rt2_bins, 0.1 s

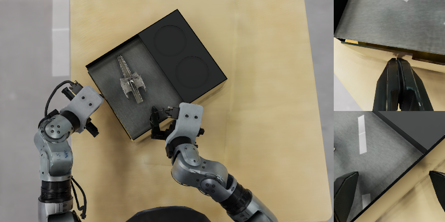R 295 -20 57, 78 10 -62, -18 -91 -37, 78. L 350 146 42, 56 -50 -66, -76 -63 -17, 0. Camera 149 5 859, 19 -2 -98, -10 -99 0

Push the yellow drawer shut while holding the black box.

0 128 128 128 128 129 129 12 128 128 128 128 128 128 255
